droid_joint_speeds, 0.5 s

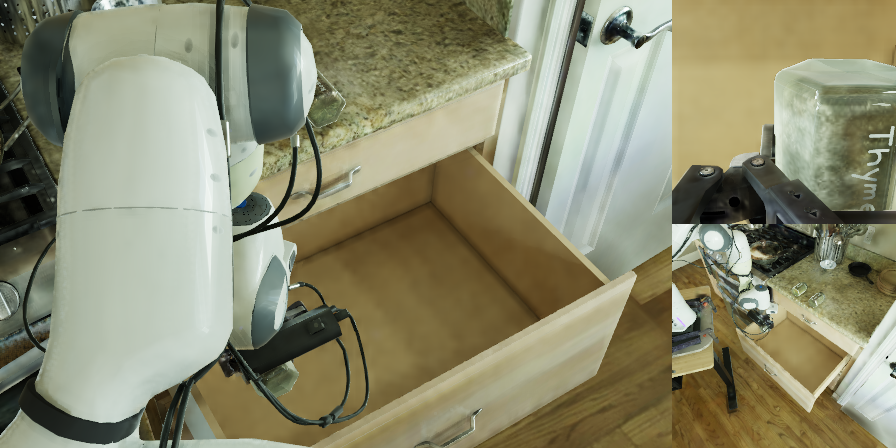R joints 1 56 -1 -126 7 182 -36, 465 -22 -213, -1 -3 -100, -48 88 -2, 66. Camera -213 -115 852, 67 -1 -74, -1 -100 0

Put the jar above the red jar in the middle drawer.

[0.01, 0.34, 0.00, 0.30, -0.01, 0.05, 0.00, 0.71]
